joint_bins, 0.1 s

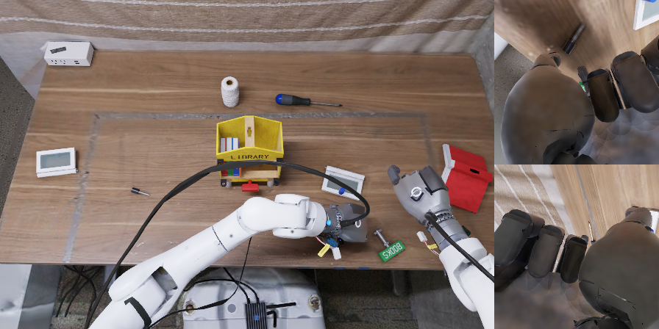R joints -112 -49 39 -138 -72 4 19, 434 -349 211, 47 -31 -83, -88 -25 -41, 68, tips -42 -127 236, -42 -204 237, -14 -149 134, 6 -152 126, 27 -156 120. L joints 24 9 59 -95 70 -37 -43, 349 -224 65, 12 3 -99, 32 -95 1, 32, tips -42 146 232, -42 185 232, -9 137 133, 10 139 129, 36 142 125. Camera 108 25 1037, 43 -1 -90, -1 -100 0

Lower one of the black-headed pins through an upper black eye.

128 128 128 128 128 128 128 189 128 128 128 128 128 128 128 128 128 128 128 128 128 128 128 126 127 129 131 129 126 131 93 128 128 128 128 128 128 128 128 128 128 128 128 128 128 128
